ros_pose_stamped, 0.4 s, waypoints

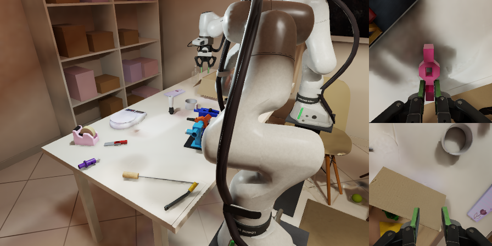R 610 -375 213, 0 0 -100, 89 46 0, 34. L 240 -62 33, 1 3 -100, -40 -92 -4, 13. Camera -104 936 642, 49 -73 -48, -83 -55 -1
right_pose: {position: {x: 0.6102, y: -0.3747, z: 0.2131}, orientation: {x: -0.521, y: -0.853, z: 0.002, w: 0.001}}
right_gripper: {position: 0.0337}
left_pose: {position: {x: 0.2396, y: -0.0623, z: 0.0332}, orientation: {x: -0.979, y: 0.202, z: -0.002, w: 0.018}}
left_gripper: {position: 0.0128}

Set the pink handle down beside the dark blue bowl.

right_pose: {position: {x: 0.6102, y: -0.3746, z: 0.2131}, orientation: {x: -0.521, y: -0.854, z: 0.001, w: 0.000}}
right_gripper: {position: 0.0330}
left_pose: {position: {x: 0.2403, y: -0.0695, z: 0.0319}, orientation: {x: -0.978, y: 0.208, z: 0.007, w: -0.002}}
left_gripper: {position: 0.0001}
